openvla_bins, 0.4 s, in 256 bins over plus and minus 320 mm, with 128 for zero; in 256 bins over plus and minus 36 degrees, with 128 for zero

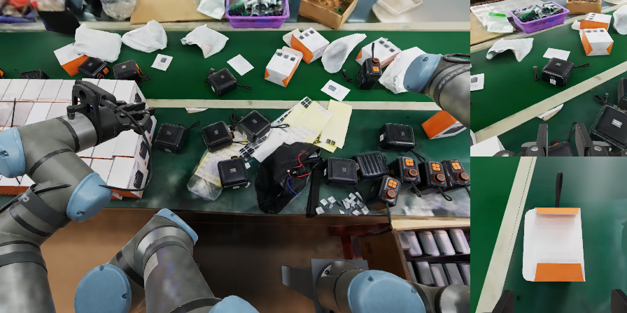R 668 -147 705, 43 29 86, 17 90 -39, 88. L -238 -127 626, 43 -41 80, 85 47 -22, 30. Camera 752, -2 -40 -92

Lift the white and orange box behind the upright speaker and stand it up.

122 118 133 124 117 121 255 128 128 128 128 128 128 88
